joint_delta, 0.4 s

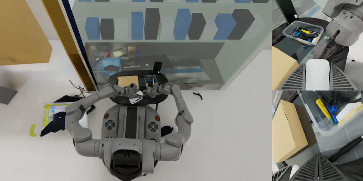R joints -39 -35 -44 -57 132 -55 -38, 619 -80 15, 26 59 -77, -30 -71 -64, 0. L joints 30 41 67 -102 -63 49 -1, 590 -55 73, 39 -56 -73, -82 -57 0, 63. Camera -157 -29 1326, 53 0 -85, 5 -100 2

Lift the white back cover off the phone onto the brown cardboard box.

R497479511479527492477500 L442471512573512529444489
